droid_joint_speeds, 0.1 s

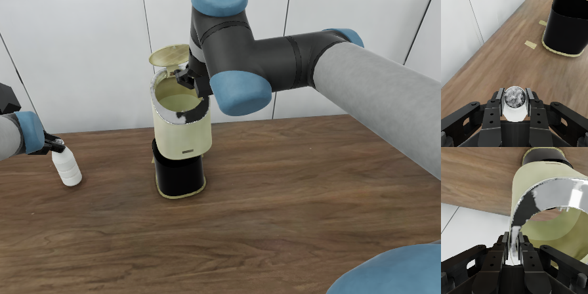R joints -169 -98 109 -132 -92 177, 503 -29 301, 51 6 -86, -21 98 -6, 11. L joints -168 -80 116 -141 -130 67, 532 339 145, 33 -58 -74, -87 -50 0, 28. Camera -116 11 707, 72 -9 -69, -12 -99 1

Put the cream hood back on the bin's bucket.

[0.09, 0.02, 0.02, -0.04, -0.05, 0.08, 1.00, 0.00, 0.00, 0.00, 0.00, 0.00, 0.00, 1.00]
